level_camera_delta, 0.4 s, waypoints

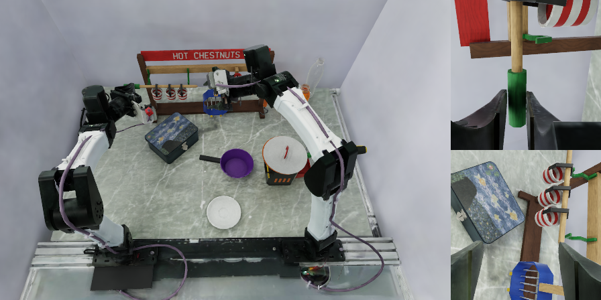R -32 623 574, -92 38 8, -17 -57 80, 63. L -293 689 656, 45 23 86, 0 97 -26, 15. Camera 953, 3 85 52, 100 -3 0

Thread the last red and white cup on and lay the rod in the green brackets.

R488504496504490503501 L494508502499497499485
